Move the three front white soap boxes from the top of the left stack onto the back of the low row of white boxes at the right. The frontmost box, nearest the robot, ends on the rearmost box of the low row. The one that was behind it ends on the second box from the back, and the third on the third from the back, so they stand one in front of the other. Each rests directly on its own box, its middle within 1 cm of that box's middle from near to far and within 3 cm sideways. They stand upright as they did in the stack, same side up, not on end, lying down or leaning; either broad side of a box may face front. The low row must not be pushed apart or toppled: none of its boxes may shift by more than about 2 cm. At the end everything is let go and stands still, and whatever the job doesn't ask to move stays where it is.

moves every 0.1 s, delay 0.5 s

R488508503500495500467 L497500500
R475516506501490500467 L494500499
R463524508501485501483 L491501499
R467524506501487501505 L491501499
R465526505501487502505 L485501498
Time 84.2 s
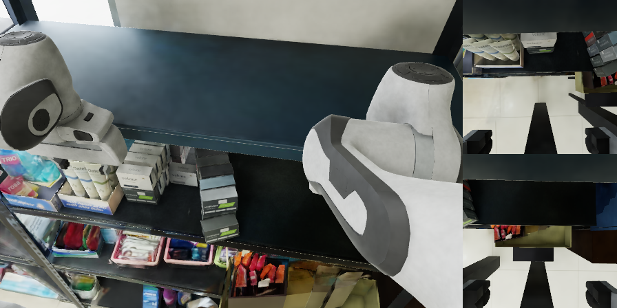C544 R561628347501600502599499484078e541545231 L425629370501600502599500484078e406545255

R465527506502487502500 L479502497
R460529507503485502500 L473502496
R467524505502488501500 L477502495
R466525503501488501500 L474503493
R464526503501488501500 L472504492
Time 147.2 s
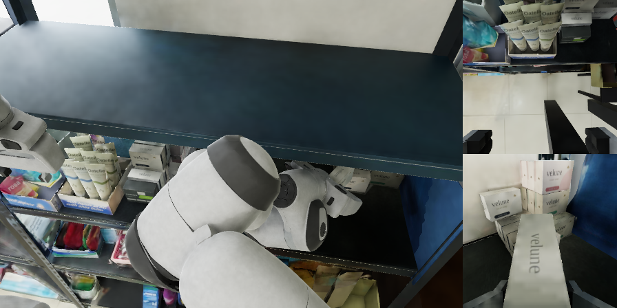C544 R572679405560558555568500426029e493587316 L395632366501600502599500484078e407546251

R530508531503507496500
R528509527503506497500
R523512522502504498500
R519514517
R513512510
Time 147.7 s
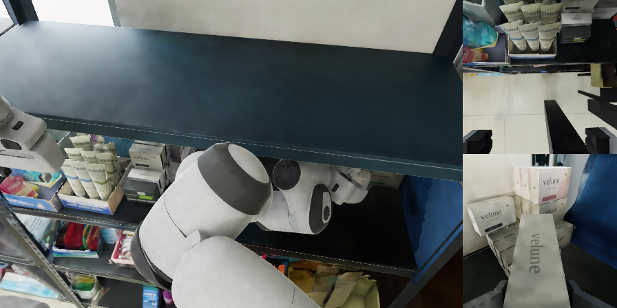C544 R579677413565557551562500421028e491593318 L395632366501600502599500484078e407546251

R510509506
R506506503501501501520
R504505501501501502520
R504504500501501502513
R505504499
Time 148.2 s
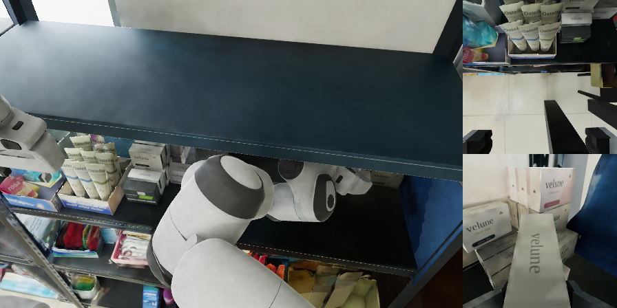C544 R586679421569554548558499418028e492604323 L395632366501600502599500484078e407546251

R505505499
R503505499
R501503500
hold
R499501500502495497500
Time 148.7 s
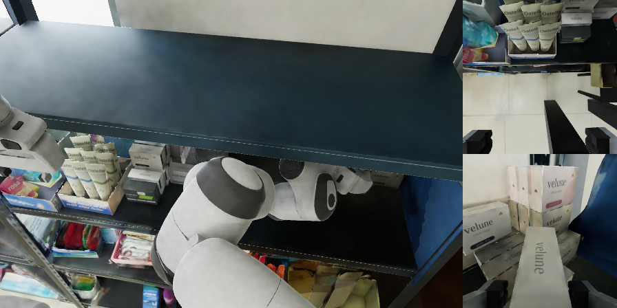C544 R587680422570553549557499418048e492606324 L395632366501600502599500484078e407546251

R499502500504492495500
R501505498504491494500
R503506497504492494500
R503505497503493495500
R502506498502493495500
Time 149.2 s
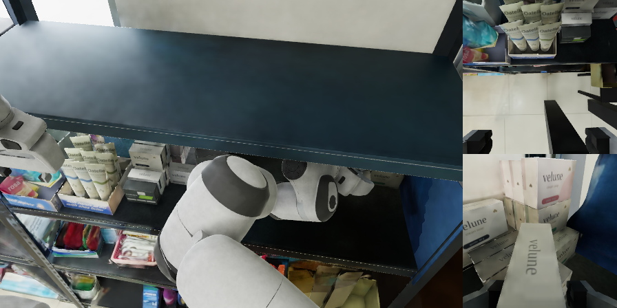C544 R588681422569553548557500418046e494607326 L395632366501600502599500484078e407546251

R500505498501494497500
R500505498500496498500
R500504498499498499494
R499503498498498499494
R499502499498498499489
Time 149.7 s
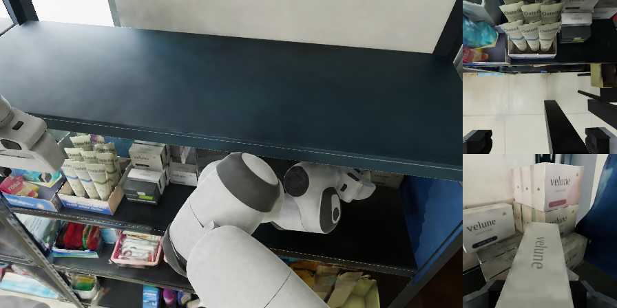C544 R588683423568545558564502424046e497608329 L395632366501600502599500484078e407546251

R499502499498498499489
R500501498499499500494
R500501498500500500489
R500500498500500501494
R500500498500501501489
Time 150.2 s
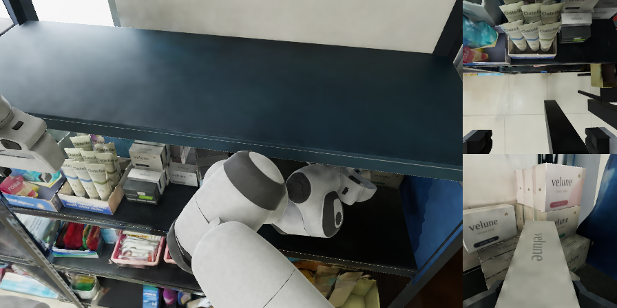C544 R589684422567543561567501426036e499608330 L395632366501600502599500484078e407546251

R500500498500501501494e497501498
R500500498500501501494
R500495498500501500494
R500490498500501500504
R499490498
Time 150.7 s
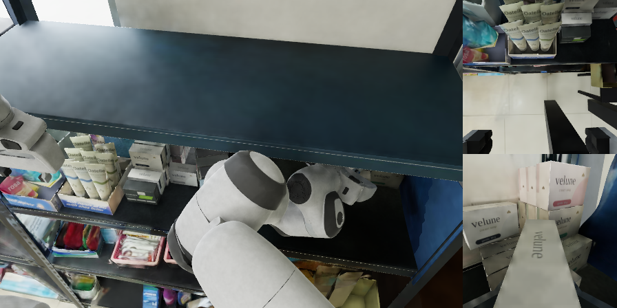C544 R588684423566543561568500427028e499608330 L395632366501600502599500484078e407546251

R498491500
R497492501
R496492502
R497493502
R497493502
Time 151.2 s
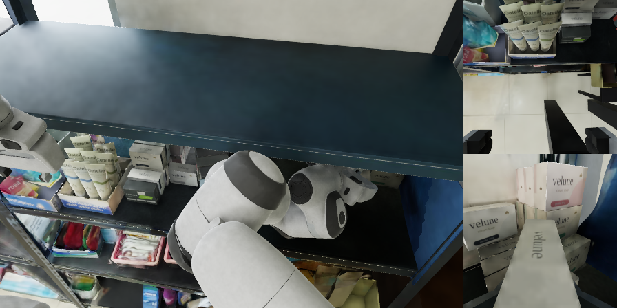C544 R589684422566543561568500426028e499608330 L395632366501600502599500484078e407546251

R497494501
R498495500
R499497500
hold
hold
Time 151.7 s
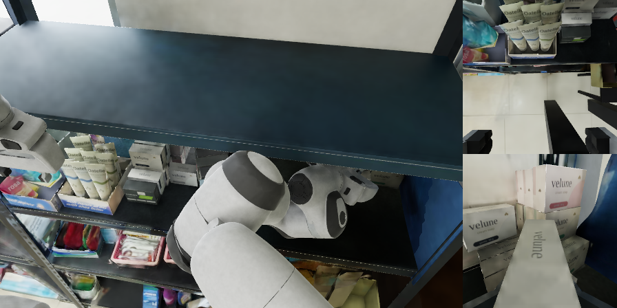C544 R589683422566543561568500426028e499608330 L395632366501600502599500484078e407546251

hold
hold
R505499515502497496500
R509497530505494493500
R510497533506494492500
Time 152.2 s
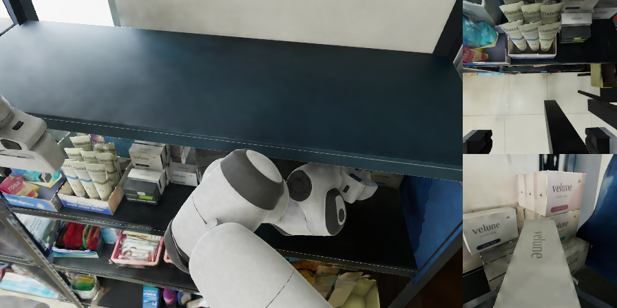C544 R588681422566544561567501426028e498607329 L395632366501600502599500484078e407546251

R515500542506493492500
R518504547505493493500
R516506544504494494500
R515511538503496495500e519539514
R513516531501497497500
R508517522
R505514516
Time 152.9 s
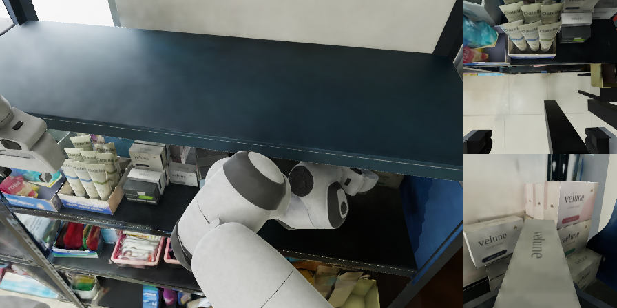C544 R590679429566539564570501428028e500610331 L395632366501600502599500484078e407546251

R504510511501499498528
R503508508501499498528
R503507507501499499519
R503508505
R503509504
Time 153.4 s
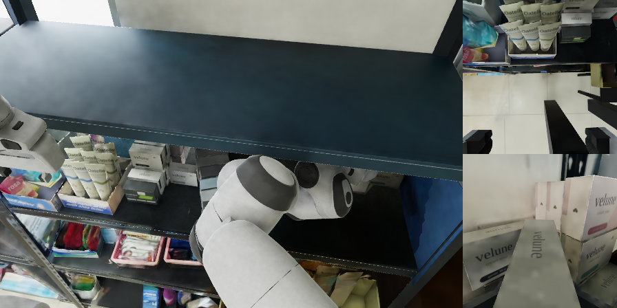C544 R594680439565537567572500430028e506616335 L395632366501600502599500484078e407546251

R503507503e501513501
R502505502
R501502501
R492502492499501501500
R485502486497501502500
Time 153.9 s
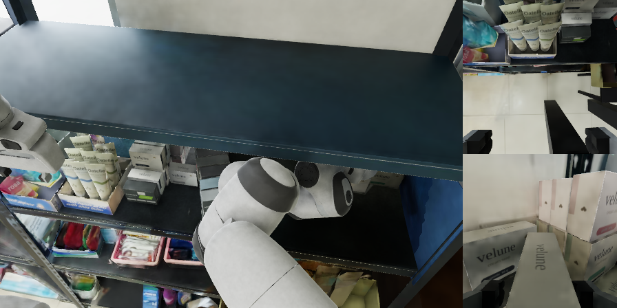C544 R594681441564536567572499431055e507619336 L395632366501600502599500484078e407546251

R481502481496501503500
R483501481497501503500
R484501480497501503500
R486500480497500504500
R486500480497500504500
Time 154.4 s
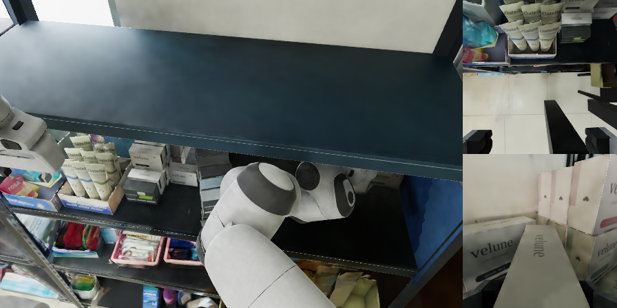C544 R595684441564536568572500431055e507622336 L395632366501600502599500484078e407546251

R486498481497500504500
R485497482497499504500
R485497482498499504500
R485497482498499504500
R486497483498499504500
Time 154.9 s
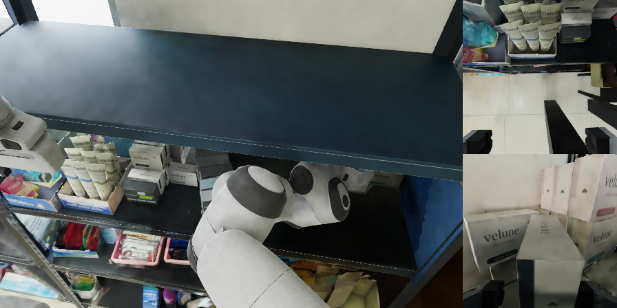C544 R591686438564537567573499431055e503622334 L395632366501600502599500484078e407546251

R487497485498499503500
R489496488498499503500
R490496489498499503500
R491496490498499502500
R492496490
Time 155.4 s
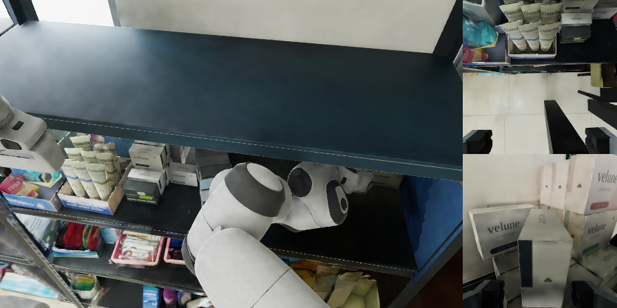C544 R589686435564539567573499431055e502619333 L395632366501600502599500484078e407546251

R492497490
R492496491
R494495494
R496495497
R499496500
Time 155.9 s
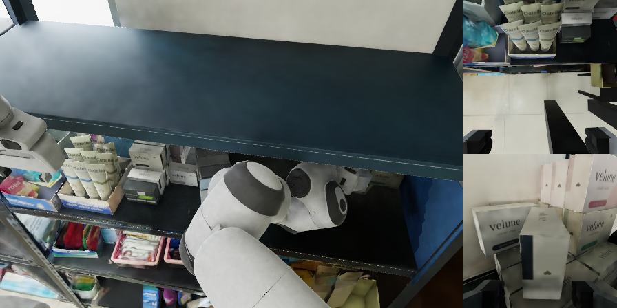C544 R588686434563540566573499431055e501617332 L395632366501600502599500484078e407546251

R501499501
R502501502
R502502502
R502502502
R502502502
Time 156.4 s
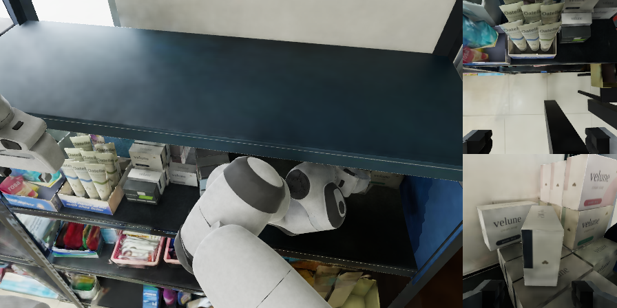C544 R585686431562542566573500432055e500613332 L395632366501600502599500484078e407546251

R502502502
R502502502
R502502502
R502502502
R501502502
R501501502
R500501503
R500500502
hold
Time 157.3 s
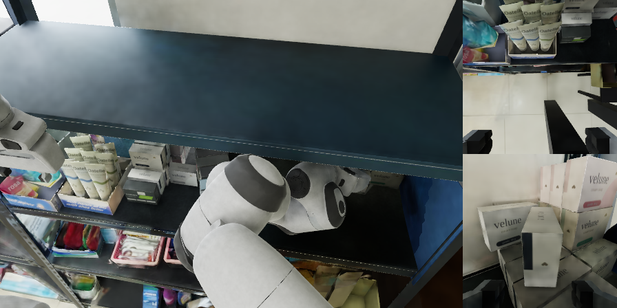C544 R585685431562543566573499432055e501612332 L395632366501600502599500484078e407546251

hold
hold
hold
R510501488500504501500
R520502477500508502500
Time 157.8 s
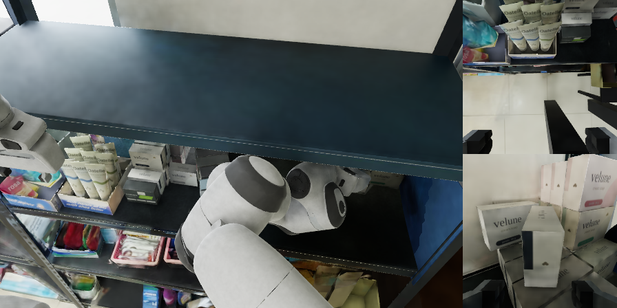C544 R586686432562542566574499432055e501613332 L395632366501600502599500484078e407546251

R522502473500509502500
R526503466500511502500
R526504462499512503500
R521503465499511503500
R523502485500511503500
R525500505501511502500
R515499517501507502500
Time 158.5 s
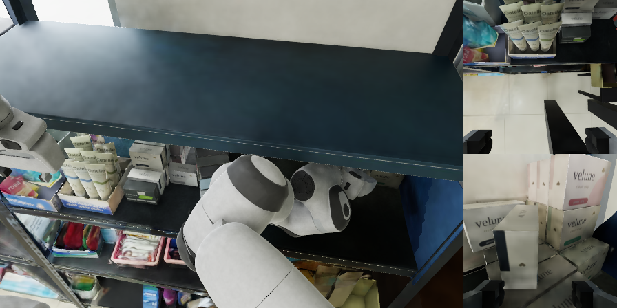C544 R591686428565542563570499429055e501613332 L395632366501600502599500484078e407546251

R504499523502502501500
R492501521502498501500
R485502518502496500500
R483502519501495500500
R482502520501494499500
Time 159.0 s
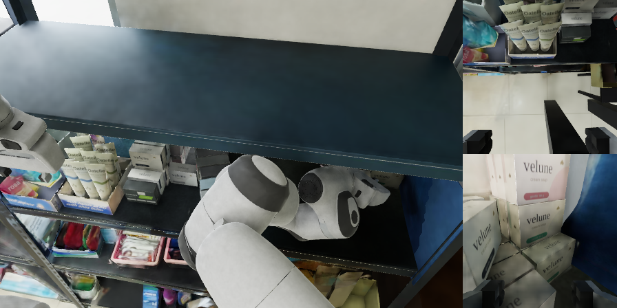C544 R600687421571544555561498421055e502614333 L395632366501600502599500484078e407546251

R484502521501493499500
R488501520501494499500
R492501518500494498500
R496500513500496499500
R498500512500497498500
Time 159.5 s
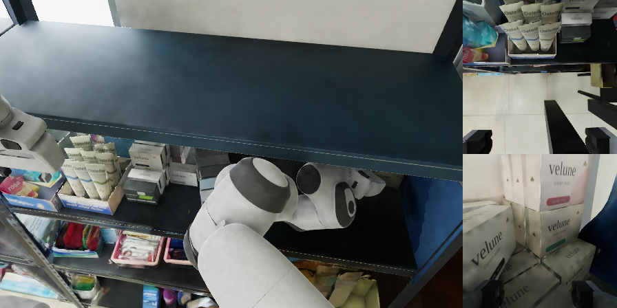C544 R598687429569544558564500423055e503616334 L395632366501600502599500484078e407546251

R499500511500497498500
R499499512500497498500
R500499512500497498500
R500498512500497498500
R500498511
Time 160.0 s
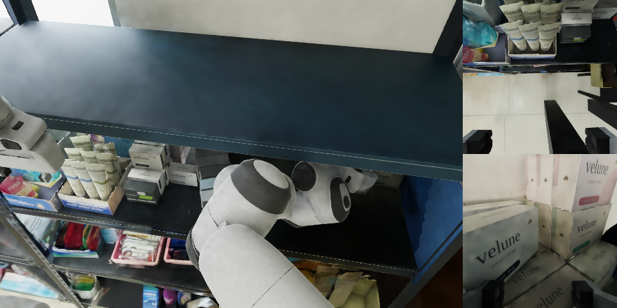C544 R594687435566543562568501427055e504618334 L395632366501600502599500484078e407546251

R501498508
R501498506
R501498504
R501498503
R501498502
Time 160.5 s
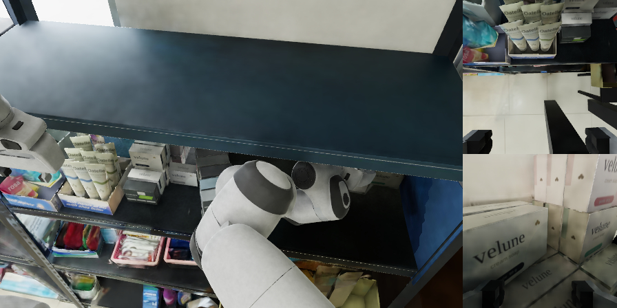C544 R593688438565542563570501428055e505620335 L395632366501600502599500484078e407546251

R501498502
R501498501
R500499501
hold
hold
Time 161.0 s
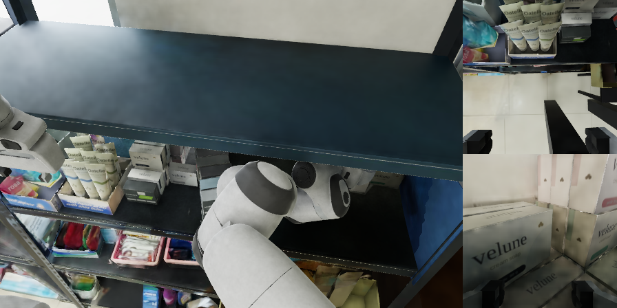C544 R593687440564541564570501429055e506621335 L395632366501600502599500484078e407546251

hold
R497501485499503502494
R493501470498505503494
R491500461498506503495
R480495454497506505500
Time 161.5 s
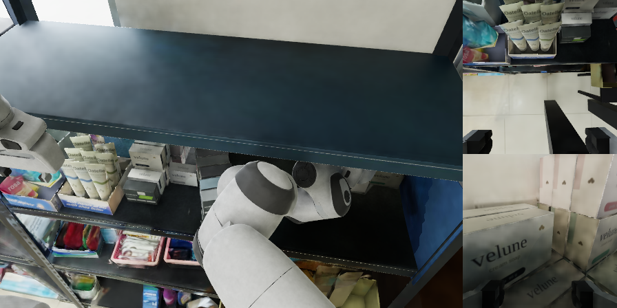C544 R593687441564541565571500430055e506620335 L395632366501600502599500484078e407546251

R471490451497504507500
R468488455497503508500
R465486453497501509500
R464485452496499509500
R468486455495498508500
R467486453494496508500
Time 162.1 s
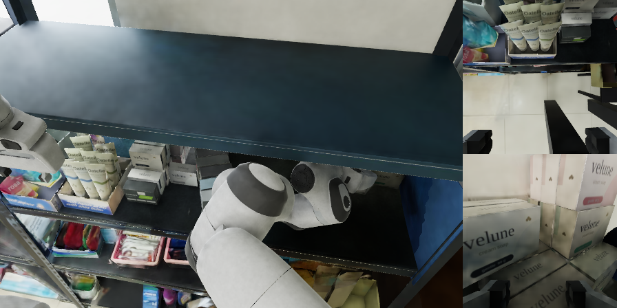C544 R592688434566542562569497428045e502618333 L395632366501600502599500484078e407546251

R465486452493495508500
R467488456494495508500
R465487454493495508500
R463486452493494508500
R466487456493494508500
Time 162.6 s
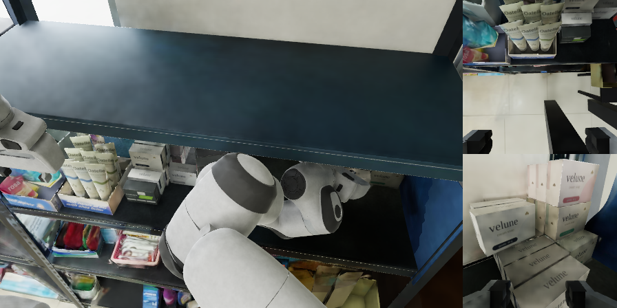C544 R583684422564547561569499428045e496605327 L395632366501600502599500484078e407546251

R459489463493493506500
R452489470492491505500e494459464
R446489475492490504500
R457492478493493503500
R458492479494493503500
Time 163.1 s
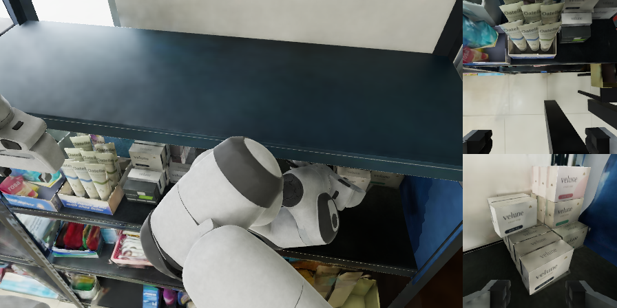C544 R575680412558553561573499431045e495592321 L395632366501600502599500484078e407546251

R458492480493492502500
R455491481493490501500
R463492482493492501500
R461492482493490501500
R460491482494488500500
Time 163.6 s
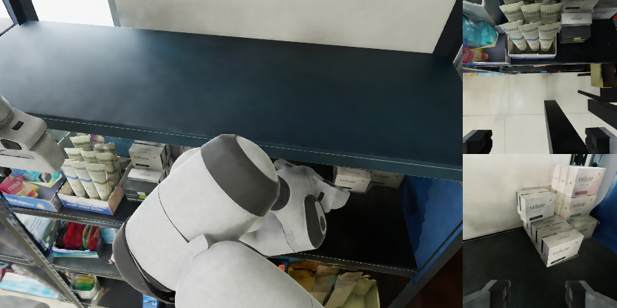C544 R558676405550559563580497440045e491581310 L395632366501600502599500484078e407546251

R455489483494486500500
R466492483494489501500
R464491484494488500500
R462491485494486500500
R459490485494484499500
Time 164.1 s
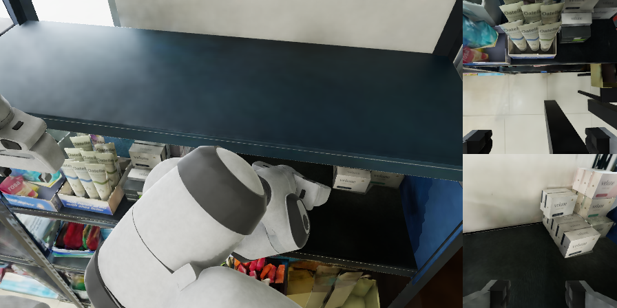C544 R544673403543561566586493450045e487577301 L395632366501600502599500484078e407546251

R454491486495482499500
R452491487495481499500
R455491488496482499500
R455492491497481499500
R453492494498480498500
